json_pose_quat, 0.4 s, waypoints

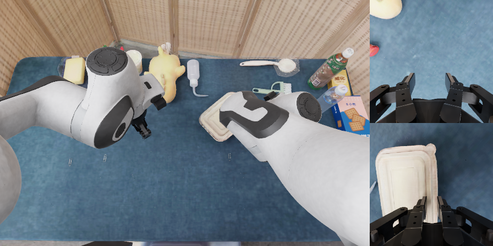R 534 -197 73, 20 23 -95, -64 -70 -31, 17. L 456 130 171, 0 1 -100, -75 -66 -1, 49. Camera 230 -29 833, 35 3 -93, 12 -99 1
{"right": {"position": [0.534, -0.197, 0.073], "rotation": [0.146, -0.922, 0.356, -0.053], "gripper": 0.017}, "left": {"position": [0.456, 0.130, 0.171], "rotation": [0.003, -0.910, 0.415, 0.000], "gripper": 0.049}}

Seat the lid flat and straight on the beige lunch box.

{"right": {"position": [0.535, -0.197, 0.072], "rotation": [0.147, -0.922, 0.354, -0.053], "gripper": 0.000}}
